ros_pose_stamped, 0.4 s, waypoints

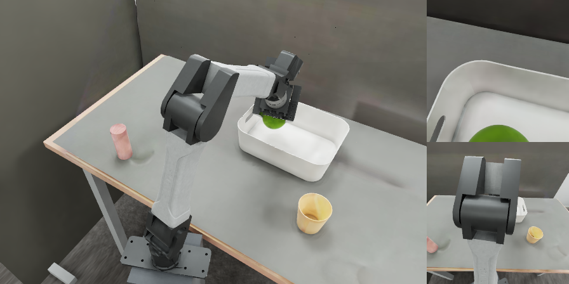R 435 -214 80, 67 -11 -74, -16 -99 1, 63. Camera -315 -168 721, 69 13 -71, 18 -98 0
pose: {position: {x: 0.4347, y: -0.2142, z: 0.0797}, orientation: {x: 0.929, y: -0.070, z: 0.361, w: 0.034}}
gripper: {position: 0.0634}

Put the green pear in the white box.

pose: {position: {x: 0.4296, y: -0.2125, z: 0.0330}, orientation: {x: 0.941, y: -0.078, z: 0.330, w: 0.024}}
gripper: {position: 0.0223}
